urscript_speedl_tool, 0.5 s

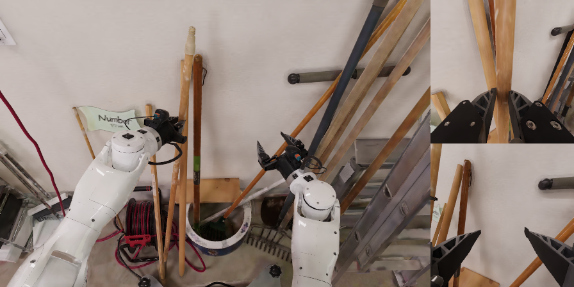R 188 675 542, -34 10 94, 94 -5 34, 88. L -112 633 593, 45 38 81, 86 4 -50, 20. Camera 1551, 0 78 62, 100 0 0

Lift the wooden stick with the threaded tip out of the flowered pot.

speedl(in_tool([0.000, 0.000, 0.000, 0.00, 0.00, 0.00]), a=5) # right
rq_move(1) # right
speedl(in_tool([0.100, -0.053, -0.126, -0.04, 0.14, -0.11]), a=5) # left
rq_move(255) # left
